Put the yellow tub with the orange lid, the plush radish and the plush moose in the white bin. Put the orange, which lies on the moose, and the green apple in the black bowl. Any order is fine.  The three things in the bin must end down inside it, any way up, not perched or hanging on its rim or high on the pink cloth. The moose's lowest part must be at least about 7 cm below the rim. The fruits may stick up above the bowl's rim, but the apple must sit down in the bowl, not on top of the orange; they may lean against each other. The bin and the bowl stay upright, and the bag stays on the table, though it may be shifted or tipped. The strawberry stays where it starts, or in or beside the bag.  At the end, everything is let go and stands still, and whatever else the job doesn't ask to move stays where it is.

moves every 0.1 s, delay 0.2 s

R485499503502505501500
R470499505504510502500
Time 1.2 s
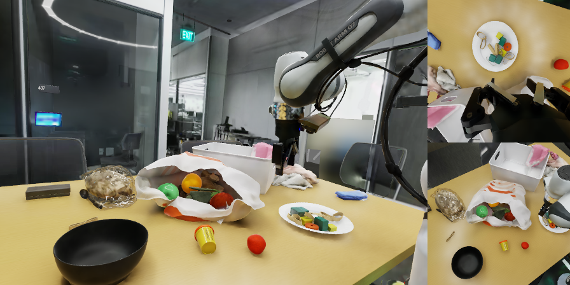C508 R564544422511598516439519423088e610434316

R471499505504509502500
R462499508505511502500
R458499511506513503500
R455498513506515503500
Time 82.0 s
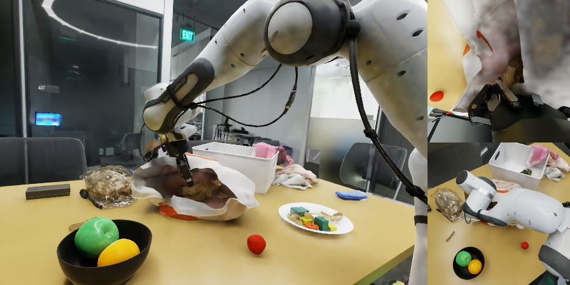C508 R488566445537591519481487597055e544462354

R506528505499505501500
R505523504498504502500
R503518502498503502500
R502515501498503503500
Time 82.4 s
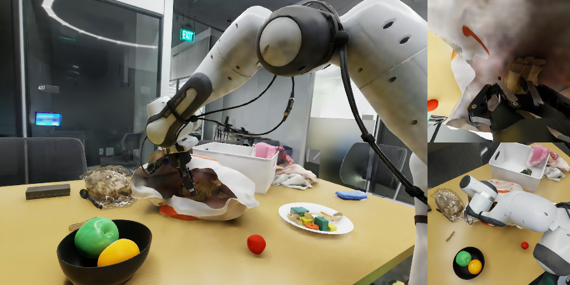C508 R491574447539590519484486598055e542465355

R501511500498502503500
R500508499498502502500
R500505499498502502460
R499504499498502502460
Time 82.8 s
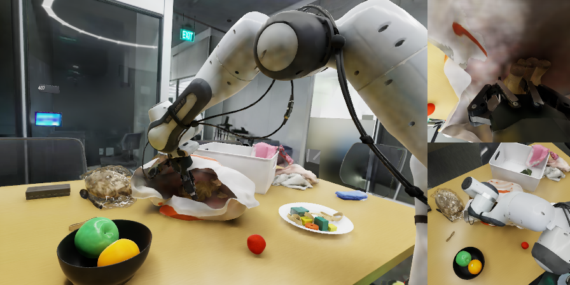C508 R492578448539590519485486598055e542467356

R499504499498502502460
R499504498498502502460
R499505497498502502468
R499505497498501501473
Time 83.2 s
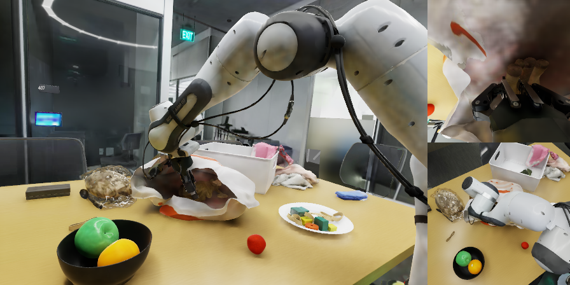C508 R492578449538590519486486598030e542467356

R500505498498500501475
R500504498498500500476
R500504498498500500476
R500504498
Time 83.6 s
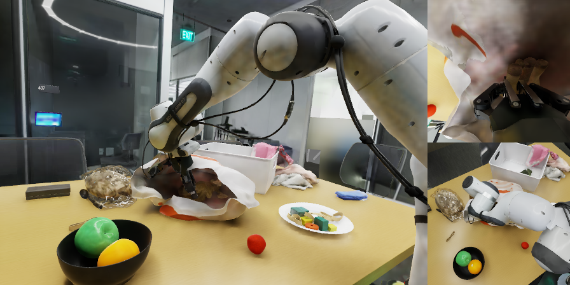C508 R492578448538591517487486598024e542467357

R500504498
R500504498
R500504498
R499492498
R498480497
R497460497
R498441496
R499424496
R501415496
